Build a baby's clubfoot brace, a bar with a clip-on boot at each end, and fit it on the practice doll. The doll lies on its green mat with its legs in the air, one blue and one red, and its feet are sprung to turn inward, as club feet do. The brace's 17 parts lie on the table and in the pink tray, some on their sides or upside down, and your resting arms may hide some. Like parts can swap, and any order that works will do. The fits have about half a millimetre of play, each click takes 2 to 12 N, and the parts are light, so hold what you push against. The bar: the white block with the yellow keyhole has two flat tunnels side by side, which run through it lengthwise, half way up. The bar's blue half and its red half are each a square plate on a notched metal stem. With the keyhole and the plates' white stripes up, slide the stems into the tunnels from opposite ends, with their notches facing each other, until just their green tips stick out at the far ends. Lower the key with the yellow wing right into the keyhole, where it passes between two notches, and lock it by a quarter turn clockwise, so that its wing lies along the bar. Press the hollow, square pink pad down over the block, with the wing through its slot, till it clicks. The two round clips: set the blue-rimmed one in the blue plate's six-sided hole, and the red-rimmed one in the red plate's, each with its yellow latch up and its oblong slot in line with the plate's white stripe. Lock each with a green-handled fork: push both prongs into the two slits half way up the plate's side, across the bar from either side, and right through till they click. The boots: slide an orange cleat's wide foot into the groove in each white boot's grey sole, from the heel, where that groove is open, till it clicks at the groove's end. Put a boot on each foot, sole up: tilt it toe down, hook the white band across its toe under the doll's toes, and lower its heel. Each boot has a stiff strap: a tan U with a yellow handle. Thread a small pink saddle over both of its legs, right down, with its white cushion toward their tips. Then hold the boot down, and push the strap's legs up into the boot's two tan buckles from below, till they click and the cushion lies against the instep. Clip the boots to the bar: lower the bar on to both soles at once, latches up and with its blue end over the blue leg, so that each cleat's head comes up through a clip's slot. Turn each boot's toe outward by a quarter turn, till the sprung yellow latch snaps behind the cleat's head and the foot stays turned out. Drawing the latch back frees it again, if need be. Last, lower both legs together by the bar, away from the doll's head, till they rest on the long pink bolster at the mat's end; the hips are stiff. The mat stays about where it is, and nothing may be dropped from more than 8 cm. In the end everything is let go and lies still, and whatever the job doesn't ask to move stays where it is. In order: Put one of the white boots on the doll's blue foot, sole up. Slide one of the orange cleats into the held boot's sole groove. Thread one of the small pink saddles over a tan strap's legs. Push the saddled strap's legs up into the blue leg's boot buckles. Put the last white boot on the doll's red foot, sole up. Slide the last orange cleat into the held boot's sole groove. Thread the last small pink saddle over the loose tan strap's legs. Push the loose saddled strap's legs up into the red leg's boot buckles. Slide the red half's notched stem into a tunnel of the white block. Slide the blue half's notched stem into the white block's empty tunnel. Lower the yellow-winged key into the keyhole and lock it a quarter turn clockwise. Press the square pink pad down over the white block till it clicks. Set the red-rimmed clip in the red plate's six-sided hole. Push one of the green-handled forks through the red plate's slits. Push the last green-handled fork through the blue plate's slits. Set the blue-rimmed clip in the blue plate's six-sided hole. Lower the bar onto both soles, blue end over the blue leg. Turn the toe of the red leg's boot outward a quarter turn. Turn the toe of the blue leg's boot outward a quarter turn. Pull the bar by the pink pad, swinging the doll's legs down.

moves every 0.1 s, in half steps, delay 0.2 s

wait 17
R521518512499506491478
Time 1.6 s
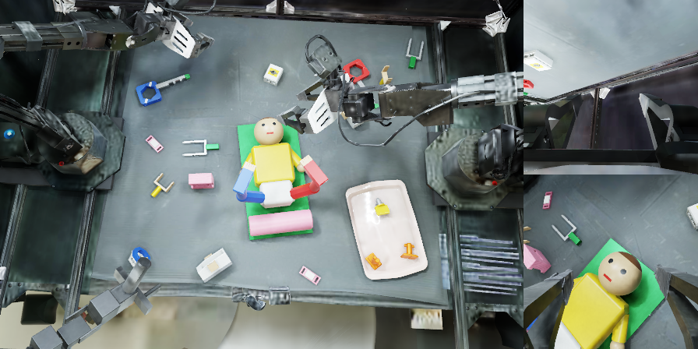C574 R514685340429564530559531574070 L467700397558563552430504572071

R542534525498512484478
R551540529497514481488
R558540533495516481500
R564540534495516479500
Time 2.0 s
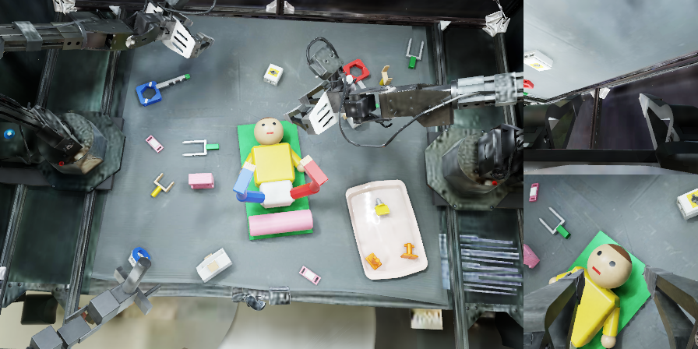C574 R518690342435569531563527572049 L467700397558563552430504572071

R559534530495514481500
R561532524494514483500
R569534521493516480500
R562530518492514482500
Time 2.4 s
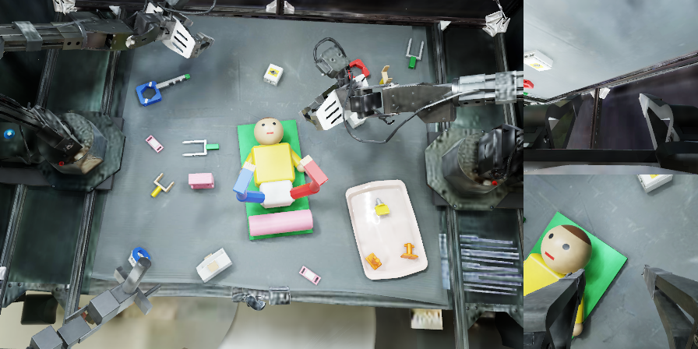C574 R528698346447578534572520566049 L467700397558563552430504572071

R565530515492514482500
R571532511490514481500
R564528508490512481500
R563526503488512480500
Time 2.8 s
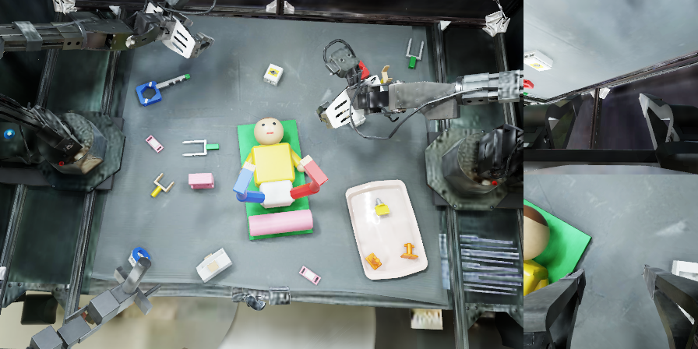C574 R539705349460585534579513560049 L467700397558563552430504572071

R562526501488512482500
R561524498489512483500
R541514499494508489500
R533510498494506493500
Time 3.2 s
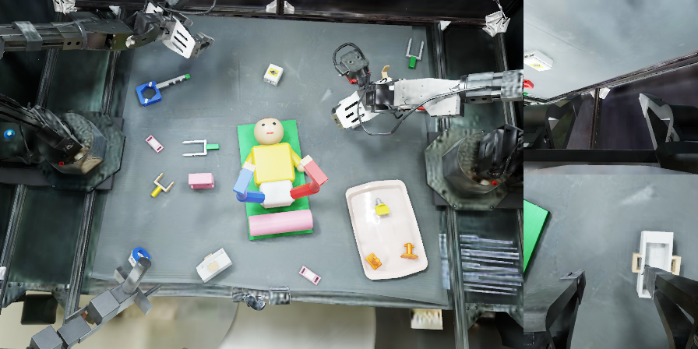C574 R550710349473592530584507554049 L467700397558563552430504572071

R531510497494506493500
R530508499494506493500
R527508498494504493500
R524506499496504494500
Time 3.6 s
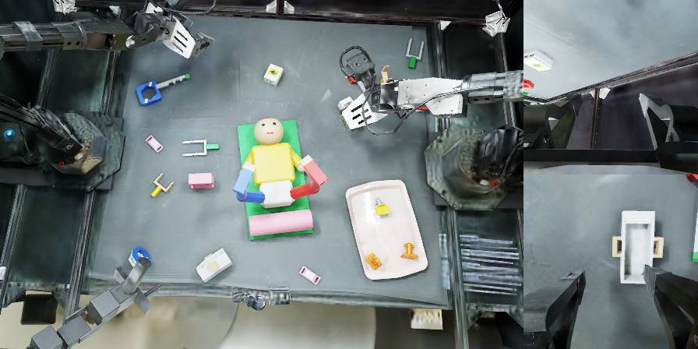C574 R555713348480594527586504552049 L467700397558563552430504572071

R520504499495504496500
R520504499495504496500
R518504498497504497500
R518504498497504497500
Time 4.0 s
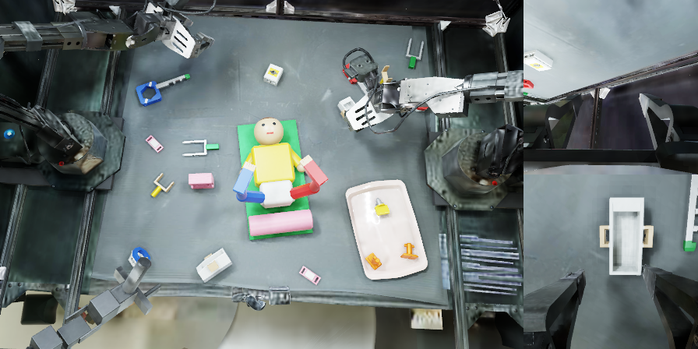C574 R559715347484596525586502551049 L467700397558563552430504572071

R513502501
R507500503
R505498504
R503498503
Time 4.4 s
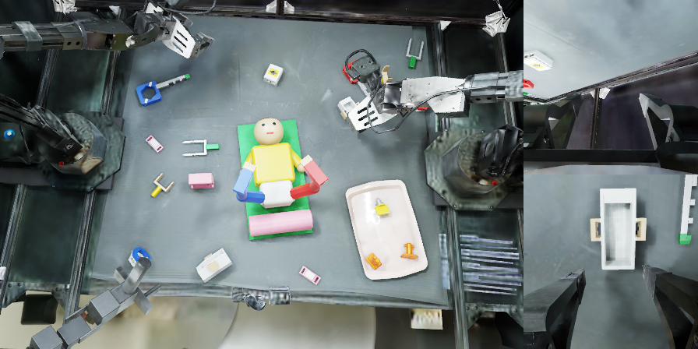C574 R561716347486596523587501550049 L467700397558563552430504572071

hold
hold
R503498503
R503498503
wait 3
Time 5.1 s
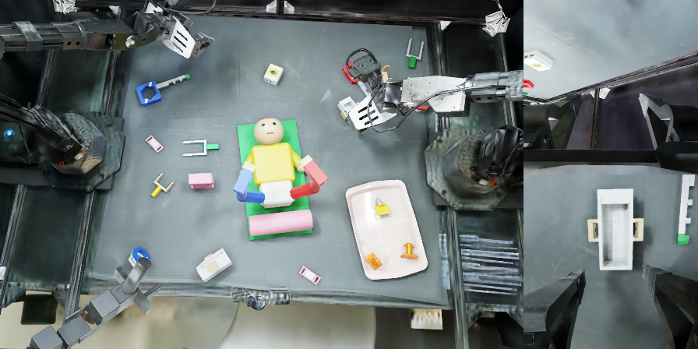C574 R561715347486596523587501549049 L467700397558563552430504572071

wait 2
R496516505
R492526510
R491534512500502500500
R494530510
R495526507
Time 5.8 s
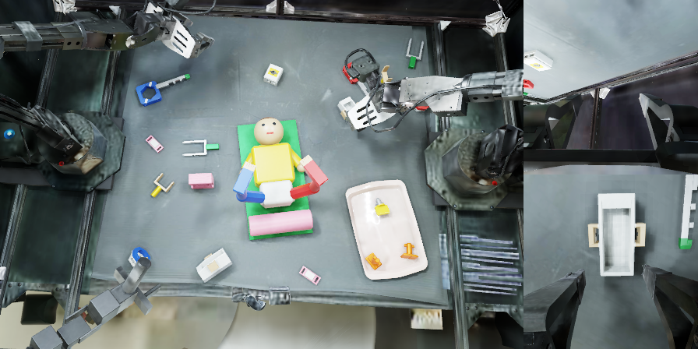C574 R560717348485596524587502549049 L467700397558563552430504572071

R498524506
R499524504
R499522504
R499522504
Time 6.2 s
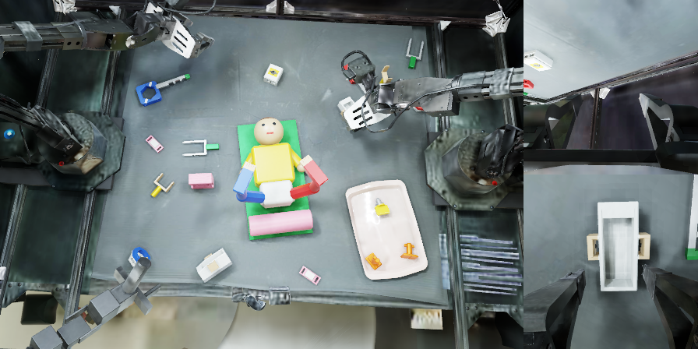C574 R559721350485596524587502549049 L467700397558563552430504572071

R499520502
R502514501
R503510499
R503506499
